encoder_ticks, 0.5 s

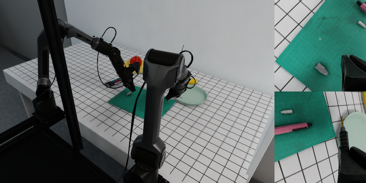R joints 12 99 -58 30 20 -93, 407 -163 94, 48 32 -82, 88 -24 42, 13. L joints -34 104 -64 -13 31 24, 338 45 68, 28 -37 -89, -74 -67 5, 4. Camera -351 -530 668, 64 51 -56, 63 -78 1
2189,3173,1393,2390,2273,993,13,1662,3229,1317,1900,2401,2322,4

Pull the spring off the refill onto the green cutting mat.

2180,3177,1382,2392,2276,1003,0,1516,3307,1224,2296,2486,1478,0
